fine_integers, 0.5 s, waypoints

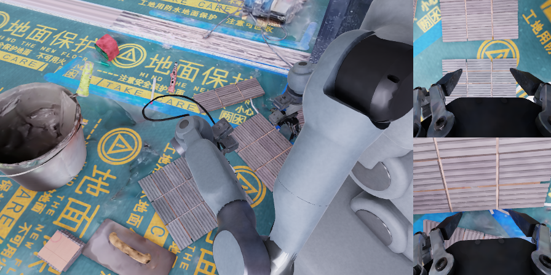R 305 -81 4, 0 6 -100, 100 1 0, 101. L 261 228 111, 0 -37 -93, -100 0 0, 101. Camera -135 568 1054, 46 -31 -83, -56 -83 0
30472,-8105,412,-21794,-22068,-703,10140,26073,22828,11143,20080,-20165,3874,10140

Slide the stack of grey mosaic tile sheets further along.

30106,-2416,412,-21951,-21389,-1156,10140,27891,27638,16743,18751,-18689,5859,10140
